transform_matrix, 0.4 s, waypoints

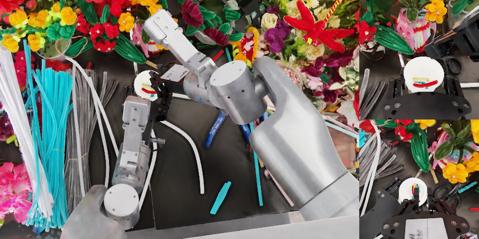R 404 34 92, 43 45 -78, 58 -80 -14, 13. L 393 57 40, 91 -28 -31, -30 -95 0, 54. Camera 123 35 1035, 19 -3 -98, -14 -99 0
right matrix: 0.691 0.580 0.432 0.404 0.392 -0.802 0.451 0.034 0.608 -0.142 -0.781 0.092; gripper: 0.013
left matrix: 0.298 -0.297 0.907 0.393 -0.090 -0.955 -0.284 0.057 0.950 0.003 -0.312 0.040; gripper: 0.054

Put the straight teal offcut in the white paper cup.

right matrix: 0.685 0.387 0.617 0.400 0.284 -0.922 0.264 -0.002 0.671 -0.006 -0.741 0.080
left matrix: 0.298 -0.298 0.907 0.393 -0.089 -0.955 -0.284 0.057 0.951 0.004 -0.311 0.040; gripper: 0.053
